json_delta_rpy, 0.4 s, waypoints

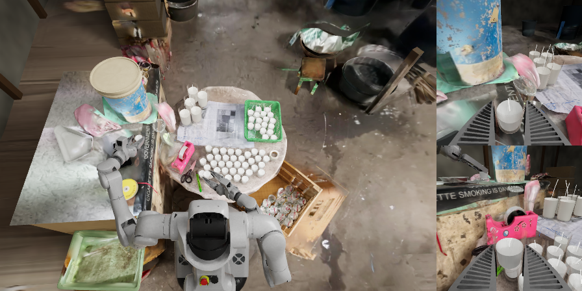R 370 25 121, 63 71 -31, 75 -66 0, 47. L 554 435 262, 84 -18 -50, -21 -98 0, 51. Camera -134 -23 1453, 47 -1 -88, -1 -100 1

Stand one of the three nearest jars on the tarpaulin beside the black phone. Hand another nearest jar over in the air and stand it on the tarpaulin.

{"right": {"position": {"x": 6.5, "y": 6.3, "z": 0.4}, "rotation": {"roll": -0.2, "pitch": -0.2, "yaw": -0.3}, "grip": 0.33}, "left": {"position": {"x": 2.0, "y": 1.5, "z": -24.0}, "rotation": {"roll": 0.0, "pitch": -0.1, "yaw": 0.2}, "grip": 0.34}}
